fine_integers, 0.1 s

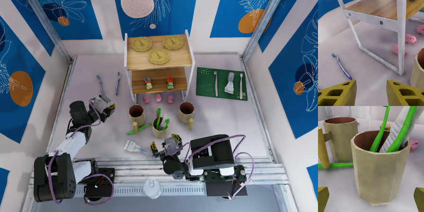R 150 -26 71, 92 36 -16, 36 -93 0, 93. L 318 237 156, 78 -54 -32, -62 -76 -22, 31. Camera -164 -7 960, 50 0 -87, -2 -100 -1
15047,-2559,7073,-21855,-4046,-18646,9264,31799,23670,15644,21819,-9755,16834,3054

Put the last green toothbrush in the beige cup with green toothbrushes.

15047,-2560,7073,-21855,-4046,-18646,9297,27050,20956,11228,21834,-11076,13951,3182
